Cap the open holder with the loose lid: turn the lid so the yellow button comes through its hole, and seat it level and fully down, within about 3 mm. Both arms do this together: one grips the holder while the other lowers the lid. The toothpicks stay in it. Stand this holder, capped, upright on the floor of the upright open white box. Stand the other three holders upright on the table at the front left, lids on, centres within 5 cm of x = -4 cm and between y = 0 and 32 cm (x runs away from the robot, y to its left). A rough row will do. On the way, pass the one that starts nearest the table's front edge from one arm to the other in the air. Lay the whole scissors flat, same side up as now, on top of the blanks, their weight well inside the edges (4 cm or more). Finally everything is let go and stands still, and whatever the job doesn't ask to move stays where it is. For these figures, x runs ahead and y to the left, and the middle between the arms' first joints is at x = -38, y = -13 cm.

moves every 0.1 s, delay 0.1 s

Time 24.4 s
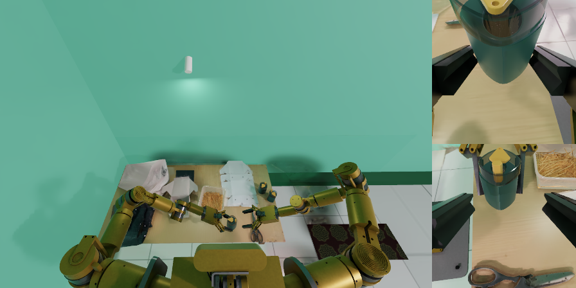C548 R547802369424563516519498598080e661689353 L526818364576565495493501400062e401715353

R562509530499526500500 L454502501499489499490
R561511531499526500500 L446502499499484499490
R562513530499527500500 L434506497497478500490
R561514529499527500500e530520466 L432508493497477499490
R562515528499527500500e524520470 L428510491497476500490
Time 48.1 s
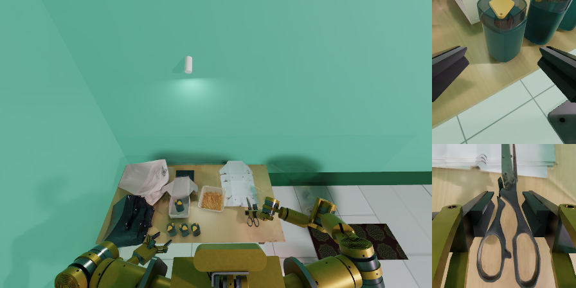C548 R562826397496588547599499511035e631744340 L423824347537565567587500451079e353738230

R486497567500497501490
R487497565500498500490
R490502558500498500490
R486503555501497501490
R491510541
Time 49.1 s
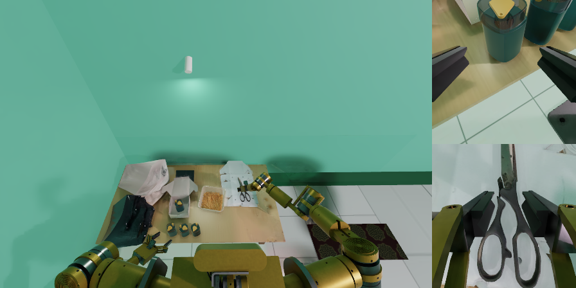C548 R553833437492588547598499518035e611734349 L423824347537565567587500451079e353738230

hold
hold
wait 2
R500500500500500500525
R500500500500500500525
R500500500500500500522
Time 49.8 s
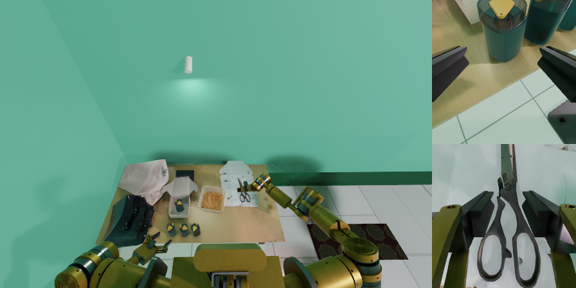C548 R553833437492588547598499518053e610734348 L423824347537565567587500451079e353738230

R500500500500500500506
R500496498
R500493496
R501480490
R504468484
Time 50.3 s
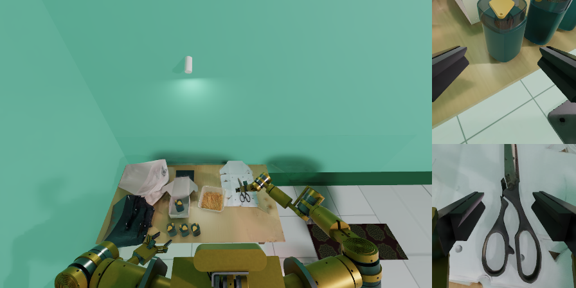C548 R552830435492588547598499518058e612734349 L423824347537565567587500451079e353738230

R505464485
R506463484
R504475490
R503487498
R501495499
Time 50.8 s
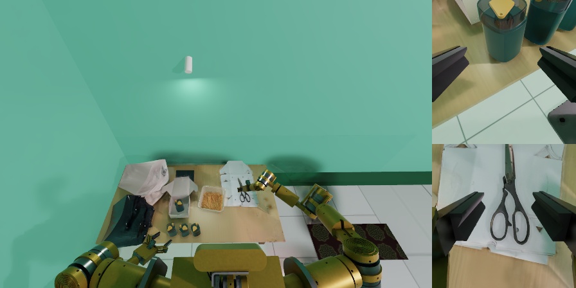C548 R554814427492588547598499518058e621733350 L423824347537565567587500451079e353738230

hold
hold
hold
hold
hold
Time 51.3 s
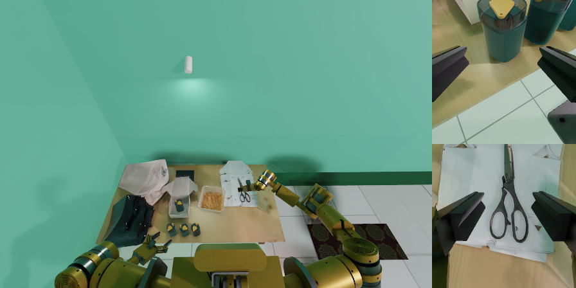C548 R554814427492588547598499518058e622732350 L423824347537565567587500451079e353738230

hold
hold
hold
hold
hold
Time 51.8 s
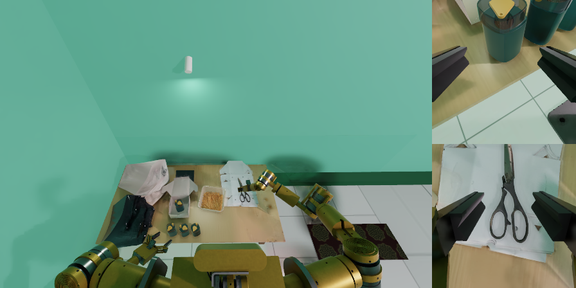C548 R554814427492588547598499518058e622732350 L423824347537565567587500451079e353738230

hold
hold
hold
hold
hold
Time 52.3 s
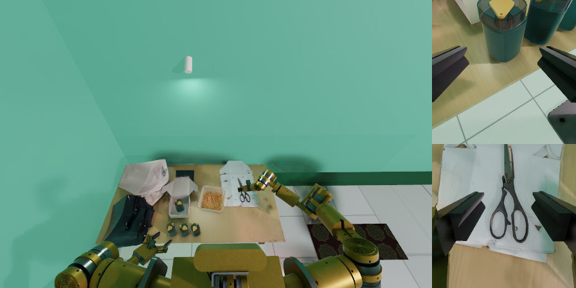C548 R554814427492588547598499518058e622732350 L423824347537565567587500451079e353738230

done
